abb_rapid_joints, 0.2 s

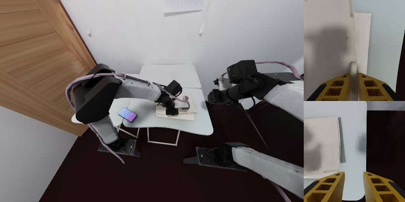R joints 6 63 52 -52 3 6, 261 -253 161, 45 0 -89, 1 -100 1, 26. L joints -50 103 61 -22 16 32, 227 -63 59, 7 -50 -86, -100 -8 -3, 9. Camera -60 31 554, 59 12 -80, 12 -99 -6
T_ROB_R: MoveAbsJ [6.4,63.5,52.2,-52.1,3.5,5.6], vmax, fine, tool0;
T_ROB_R: g_MoveTo 26.1;
T_ROB_L: MoveAbsJ [-49.8,102.6,61.1,-22.4,16.4,32.3], vmax, fine, tool0;
T_ROB_L: g_MoveTo 8.5;

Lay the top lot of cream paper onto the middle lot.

T_ROB_R: g_MoveTo 25.9;
T_ROB_L: MoveAbsJ [-50.8,105.3,60.8,-22.6,16.8,33.3], vmax, fine, tool0;
T_ROB_L: g_MoveTo 0.0;
